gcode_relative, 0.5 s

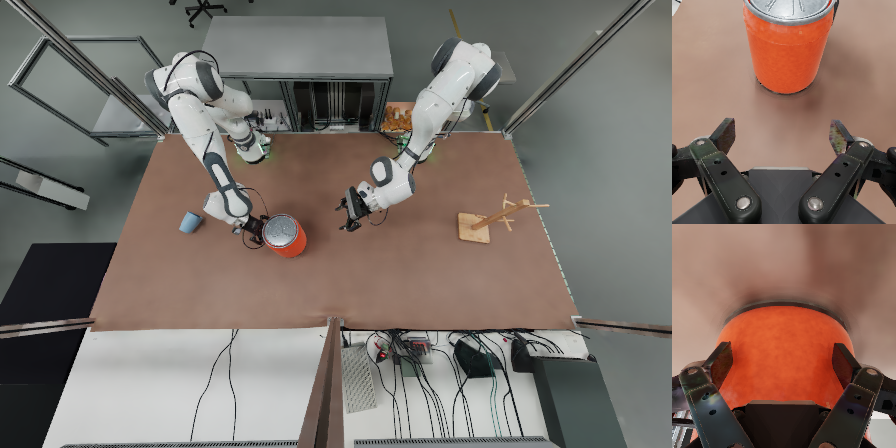R 560 -327 62, 17 56 -81, -97 25 -3, 84. L 539 22 241, 13 -72 -68, -98 -20 3, 84. Camera 856 24 1067, -34 -1 -94, 0 100 -1

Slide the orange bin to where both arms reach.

T1 G91 G1 X6.6 Y18.3 Z-0.4 A0.0 B0.2 C1.1 S83.4
T2 G91 G1 X5.7 Y-31.8 Z-17.0 A-0.2 B-0.1 C-0.2 S83.6
